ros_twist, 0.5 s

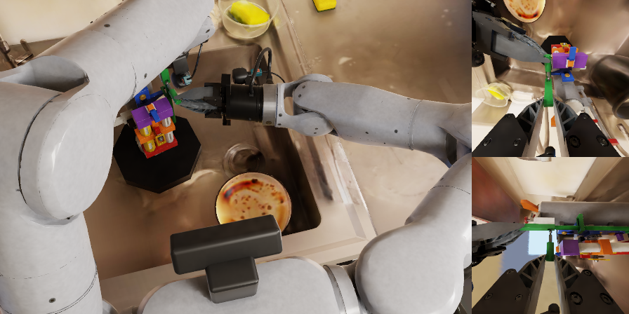R 435 17 341, 25 97 -1, 0 -1 -100, 11. L 488 38 398, 39 12 -91, -26 97 2, 14. Camera -71 19 1115, 43 -9 -90, -21 -98 0

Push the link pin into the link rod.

right_twist: {linear: {x: 0.009, y: 0.003, z: 0.001}, angular: {x: 0.00, y: 0.00, z: 0.00}}
right_gripper: {position: 0.000}
left_twist: {linear: {x: 0.001, y: 0.001, z: 0.000}, angular: {x: 0.00, y: 0.00, z: 0.00}}
left_gripper: {position: 0.000}
